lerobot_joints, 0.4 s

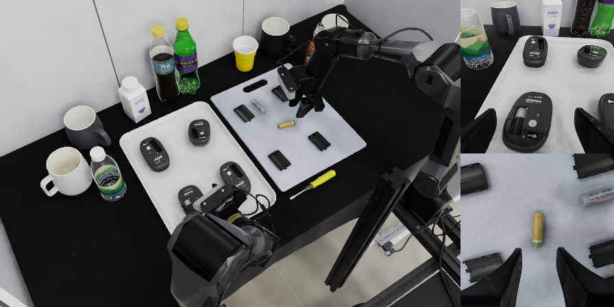R joints 12 103 -75 16 60 -72, 346 -170 73, 6 26 -96, 98 -22 0, 36. L joints -73 89 -20 -91 -64 28, 247 175 66, 89 12 -43, 13 -99 0, 81. Camera -196 373 952, 48 -30 -83, -53 -85 0
{"right_j1.pos": 11.5, "right_j2.pos": 102.9, "right_j3.pos": -74.5, "right_j4.pos": 15.7, "right_j5.pos": 60.2, "right_j6.pos": -71.9, "right_grip.pos": 35, "left_j1.pos": -73.2, "left_j2.pos": 89.3, "left_j3.pos": -19.5, "left_j4.pos": -91.1, "left_j5.pos": -64.4, "left_j6.pos": 27.6, "left_grip.pos": 81}

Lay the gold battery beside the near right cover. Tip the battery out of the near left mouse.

{"right_j1.pos": 12.1, "right_j2.pos": 103.8, "right_j3.pos": -74.4, "right_j4.pos": 16.2, "right_j5.pos": 59.7, "right_j6.pos": -72.6, "right_grip.pos": 36, "left_j1.pos": -72.5, "left_j2.pos": 88.6, "left_j3.pos": -18.6, "left_j4.pos": -91.5, "left_j5.pos": -64.6, "left_j6.pos": 27.8, "left_grip.pos": 81}
